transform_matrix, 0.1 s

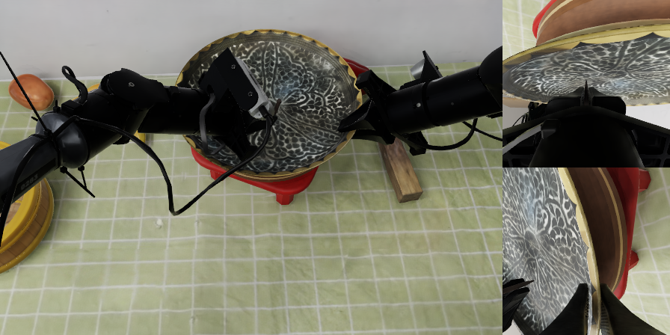R 372 -151 180, 26 65 -71, -31 -65 -70, 7. L 385 -32 191, 33 -76 -56, 92 40 -1, 5. Camera -11 -2 709, 52 -1 -86, -3 -100 -1
right matrix: 0.915 -0.305 0.262 0.372 -0.401 -0.645 0.650 -0.151 -0.029 -0.701 -0.713 0.180; gripper: 0.007
left matrix: -0.231 0.917 0.326 0.385 0.515 0.400 -0.758 -0.032 -0.825 -0.007 -0.565 0.191; gripper: 0.005

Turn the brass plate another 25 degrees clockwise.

right matrix: 0.885 -0.338 0.319 0.368 -0.465 -0.628 0.624 -0.150 -0.010 -0.701 -0.713 0.179; gripper: 0.000
left gripper: 0.000
